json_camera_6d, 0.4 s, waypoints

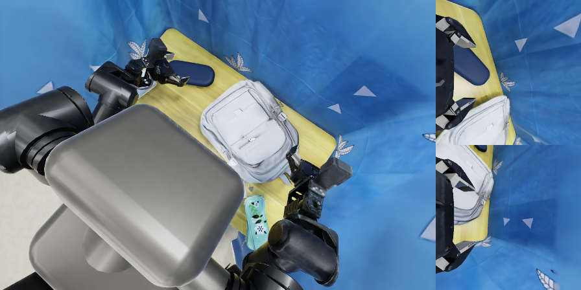R 293 29 599, 45 -61 65, 85 53 -8, 107. L -137 -309 770, 68 -38 62, 54 83 -9, 107. Camera 893, 0 -13 -99
{"right": {"position": [0.293, 0.029, 0.599], "rotation": [0.293, -0.587, -0.754, 0.845, 0.528, -0.083], "gripper": 0.107}, "left": {"position": [-0.137, -0.309, 0.770], "rotation": [0.485, -0.404, -0.776, 0.544, 0.834, -0.094], "gripper": 0.107}}

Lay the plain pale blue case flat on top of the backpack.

{"right": {"position": [0.293, 0.029, 0.599], "rotation": [0.293, -0.587, -0.754, 0.845, 0.528, -0.083], "gripper": 0.107}, "left": {"position": [-0.165, -0.302, 0.792], "rotation": [0.581, -0.416, -0.699, 0.519, 0.851, -0.075], "gripper": 0.107}}
